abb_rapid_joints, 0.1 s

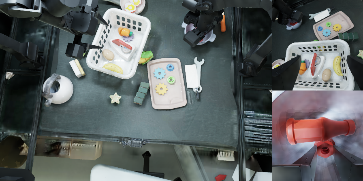R joints -36 98 56 -56 -1 7, 144 -261 21, -10 -10 -99, 72 -69 -1, 20. L joints 0 71 80 -56 0 21, 5 130 288, 1 -68 -73, -94 25 -24, 69. Camera -294 13 896, 20 1 -98, 3 -100 0
T_ROB_R: MoveAbsJ [-36.0,98.1,55.9,-55.8,-1.4,6.8], vmax, fine, tool0;
T_ROB_R: g_MoveTo 20.2;
T_ROB_L: MoveAbsJ [0.2,71.3,80.2,-56.3,0.0,21.0], vmax, fine, tool0;
T_ROB_L: g_MoveTo 69.3;

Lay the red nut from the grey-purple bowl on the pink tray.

T_ROB_R: MoveAbsJ [-36.0,97.5,56.7,-57.1,-1.4,6.8], vmax, fine, tool0;
T_ROB_R: g_MoveTo 9.4;
T_ROB_L: g_MoveTo 69.1;
